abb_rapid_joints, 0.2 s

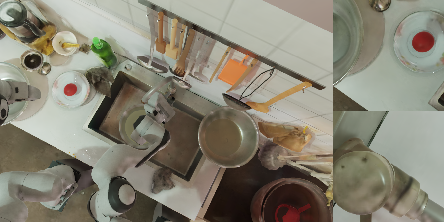R joints 79 65 -48 -105 -106 139 99, 622 -7 267, 98 -18 -6, 15 53 84, 34. L joints 24 -36 12 -152 8 117 40, 281 519 522, 0 0 -100, 58 -82 0, 77. Camera 364 -106 1629, 13 6 -99, 45 -89 0
T_ROB_R: MoveAbsJ [79.2,65.0,-48.2,-105.0,-106.1,139.3,98.8], vmax, fine, tool0;
T_ROB_R: g_MoveTo 34.0;
T_ROB_L: MoveAbsJ [23.6,-36.2,12.4,-152.3,8.2,116.7,39.8], vmax, fine, tool0;
T_ROB_L: g_MoveTo 76.8;

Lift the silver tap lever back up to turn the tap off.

T_ROB_R: MoveAbsJ [80.2,61.8,-48.5,-106.6,-104.1,140.8,91.1], vmax, fine, tool0;
T_ROB_R: g_MoveTo 34.1;
T_ROB_L: g_MoveTo 77.7;
